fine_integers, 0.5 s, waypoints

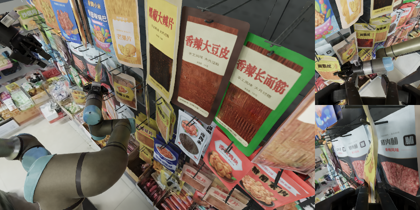R 445 414 1138, 58 79 -21, 73 -61 -30, 11. L 243 346 1419, 44 -40 -80, -67 -74 0, 50. Camera 93 -370 1816, 50 45 -73, 67 -74 1
44476,41355,113761,-19003,-6175,-13056,1092,24322,34626,141898,25938,-9987,8652,4997

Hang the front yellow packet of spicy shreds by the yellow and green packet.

38353,44836,119099,-18792,-548,-8197,0,24317,34615,141884,25939,-9973,8648,5002
